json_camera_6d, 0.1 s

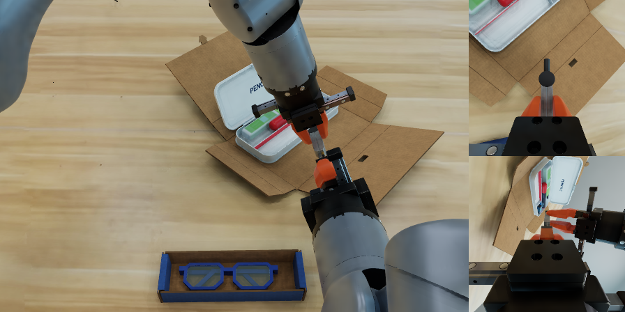R 111 21 503, 5 -42 91, -41 -84 -36, 17. L 113 -29 589, 38 52 76, 91 -34 -23, 14. Camera 521, -1 -69 -72
{"right": {"position": [0.111, 0.021, 0.503], "rotation": [-0.912, 0.349, 0.216, -0.407, -0.838, -0.365], "gripper": 0.017}, "left": {"position": [0.113, -0.029, 0.589], "rotation": [-0.139, -0.782, 0.608, 0.914, -0.338, -0.226], "gripper": 0.014}}

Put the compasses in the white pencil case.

{"right": {"position": [0.107, 0.024, 0.504], "rotation": [-0.915, 0.337, 0.223, -0.400, -0.835, -0.378], "gripper": 0.000}, "left": {"position": [0.113, -0.029, 0.589], "rotation": [-0.140, -0.782, 0.607, 0.914, -0.338, -0.225], "gripper": 0.000}}
